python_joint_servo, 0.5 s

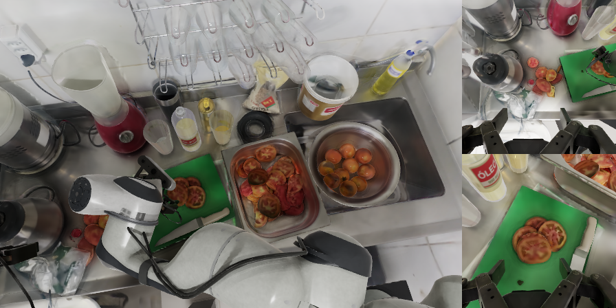R joints 66 55 -13 -64 -6 107 111, 445 264 331, 15 -32 -93, -79 -61 8, 88. L joints 28 -39 14 -151 0 124 40, 313 552 567, 26 -1 -97, 0 -100 1, 88. Camera 222 97 1207, 35 -5 -94, -16 -99 0
right.servo_j([1.159, 0.953, -0.235, -1.120, -0.111, 1.867, 1.943])
right.gripper.move(0.088)
left.servo_j([0.482, -0.688, 0.249, -2.638, -0.002, 2.157, 0.691])
left.gripper.move(0.088)

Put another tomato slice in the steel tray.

right.servo_j([1.141, 1.019, -0.242, -1.175, -0.110, 1.979, 1.941])
right.gripper.move(0.087)
left.gripper.move(0.087)
